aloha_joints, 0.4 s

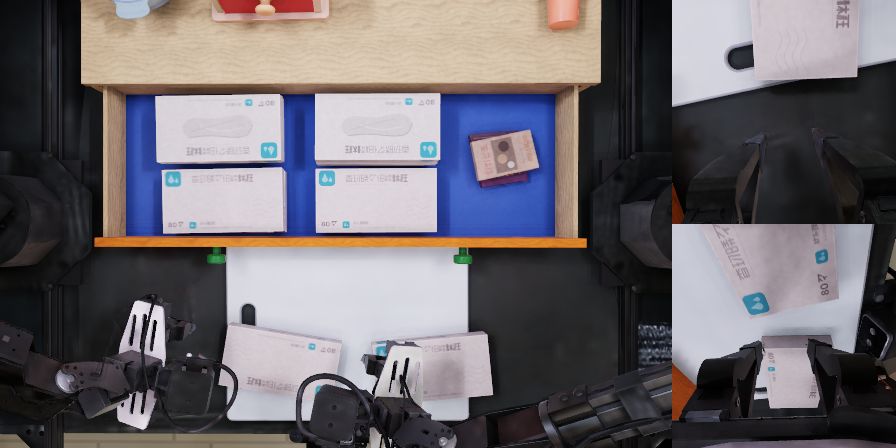R joints 33 19 8 -20 48 55, -213 -37 67, 5 35 -94, -98 17 1, 34. L joints -41 -7 45 18 37 -46, -171 215 56, -4 -33 -94, -99 16 -2, 34. Camera 1 -3 755, -1 1 -100, 0 -100 -1
[-0.713, -0.126, 0.789, 0.322, 0.652, -0.798, 0.58, 0.570, 0.333, 0.138, -0.345, 0.837, 0.955, 0.58]

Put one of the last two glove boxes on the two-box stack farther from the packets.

[-0.731, -0.078, 0.752, 0.345, 0.625, -0.830, 0.57, 0.591, 0.383, 0.113, -0.355, 0.832, 0.975, 0.57]
